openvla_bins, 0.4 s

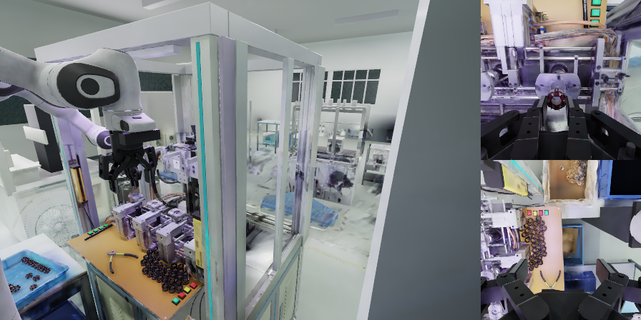R -293 68 619, -2 96 29, -58 23 -78, 85. L -553 122 1187, 2 95 31, -84 -15 52, 24. Camera 897, 0 -96 -29

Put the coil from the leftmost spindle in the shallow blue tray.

128 128 128 128 128 128 255 127 128 127 128 127 128 0
